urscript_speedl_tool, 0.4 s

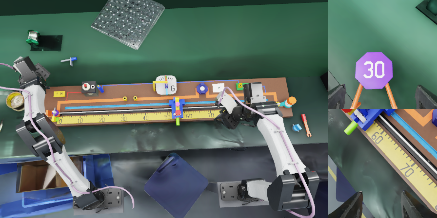R 223 924 230, -51 85 13, 61 25 76, 38. L -606 1007 447, -52 71 48, 67 -1 74, 66. Camera 1084, 0 96 27, 100 0 0

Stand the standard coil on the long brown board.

speedl(in_tool([0.000, 0.000, 0.000, 0.00, 0.00, 0.00]), a=5) # right
rq_move(146) # right
speedl(in_tool([-0.001, 0.001, 0.001, -0.01, 0.01, 0.01]), a=5) # left
rq_move(66) # left
